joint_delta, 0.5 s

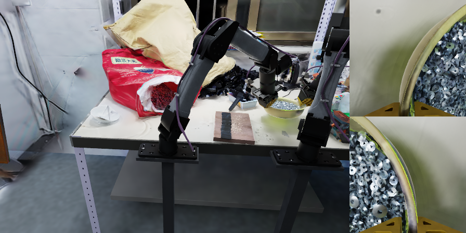R joints -28 104 71 -56 -23 -31, 315 -324 77, 19 33 -92, 9 -94 -32, 6. L joints -58 118 91 -40 -8 -86, 275 -163 84, 32 -24 -91, 44 -82 37, 6. Camera -678 155 521, 88 7 -47, 8 -100 0

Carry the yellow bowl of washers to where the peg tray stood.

R498574504557440478494 L489541476558455483494
